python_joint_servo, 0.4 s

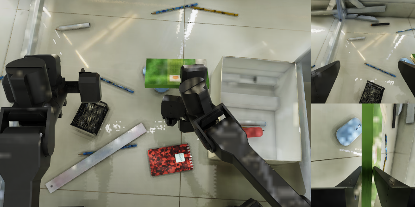R joints 31 82 54 -18 15 -70, 358 -66 156, 71 13 -70, 70 3 71, 14. L joints 0 69 73 -45 0 0, 348 232 291, 76 1 -65, 1 -100 -1, 86. Camera 109 53 883, 27 -5 -96, -2 -100 5
right.servo_j([0.544, 1.432, 0.950, -0.322, 0.260, -1.214])
right.gripper.move(0.014)
left.servo_j([0.005, 1.203, 1.281, -0.785, -0.005, 0.002])
left.gripper.move(0.086)

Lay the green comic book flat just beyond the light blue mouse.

right.servo_j([0.439, 1.750, 1.088, -0.038, 0.311, -1.189])
right.gripper.move(0.000)
